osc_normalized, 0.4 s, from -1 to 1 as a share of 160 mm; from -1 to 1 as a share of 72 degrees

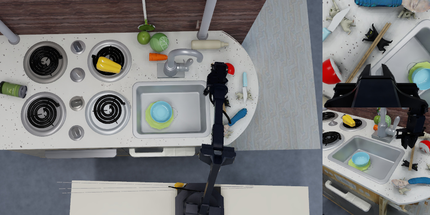R 379 -52 62, -13 -3 -99, -72 69 7, 18. Camera 75 113 1321, 19 0 -98, -1 -100 -1

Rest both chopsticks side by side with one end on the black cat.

[-0.084, 0.114, 0.060, 0.037, -0.016, 0.442, 0.33]
